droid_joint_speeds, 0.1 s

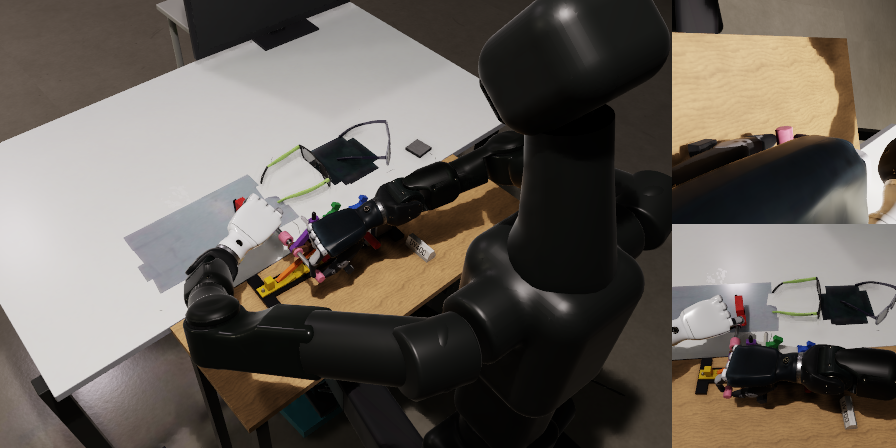R joints -63 -20 78 5 -23 -6 -2, 362 140 85, -24 56 -79, 13 83 55, 15, tips -31 90 169, -32 131 176, -33 99 117, -52 101 114, -69 103 109. L joints -61 43 -85 36 53 -10 54, 548 137 77, 59 -50 -64, -2 -80 60, 14, tips -7 92 172, -7 131 183, 6 98 122, 25 101 123, 44 103 122. Camera -267 552 1054, 55 -39 -74, -58 -81 0

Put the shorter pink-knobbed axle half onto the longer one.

[0.00, 0.00, 0.00, 0.00, 0.00, -0.01, 0.00, 1.00, 0.000, 0.000, 0.000, 0.000, 0.000, 0.000, 0.000, 0.000, 0.000, 0.000, 0.000, 0.000, 0.000, 0.000, 0.000, 0.02, 0.05, 0.00, -0.12, 0.00, 0.06, -0.06, 1.00, 0.000, 0.000, 0.000, 0.000, 0.000, 0.000, 0.000, 0.000, 0.000, 0.000, 0.000, 0.000, 0.000, 0.000, 0.000]
